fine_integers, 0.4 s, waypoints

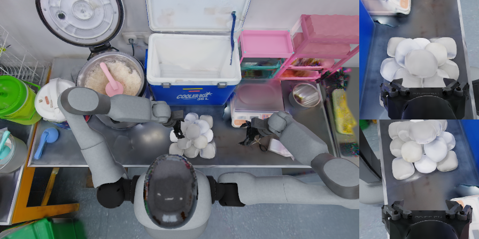R 294 -357 184, 7 33 -94, 98 -18 1, 92. L 333 -53 160, 1 -41 -91, -100 -3 0, 92. Camera -12 -14 1308, 33 -1 -94, 1 -100 1
29399,-35705,18382,-22201,-18606,-3967,9239,33262,-5264,15957,20210,-19562,4341,9217

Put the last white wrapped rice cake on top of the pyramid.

29402,-35706,18386,-22185,-18614,-3975,9210,30314,6297,18158,20672,-19294,4188,9182
